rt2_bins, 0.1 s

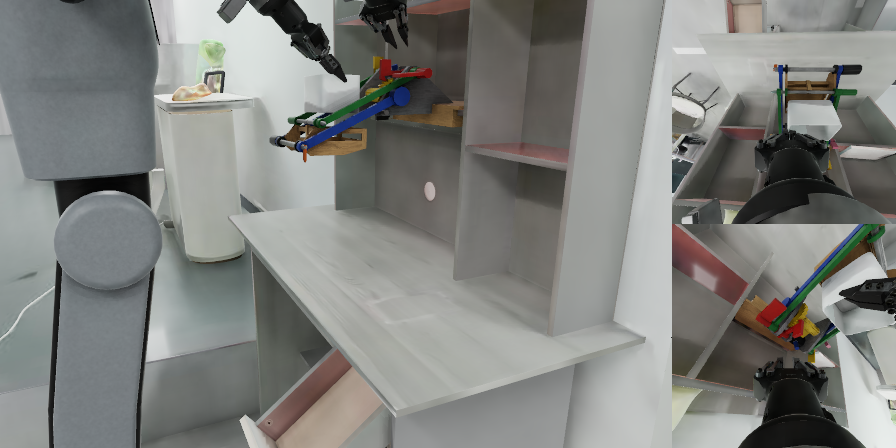R 576 64 469, 66 46 -60, -66 73 -16, 21. L 430 26 403, 68 -4 -73, 1 100 -5, 3. Camera 25 -881 410, 38 88 -28, 92 -40 0

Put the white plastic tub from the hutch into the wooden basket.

0 128 128 128 128 128 128 202 128 128 126 128 128 128 255
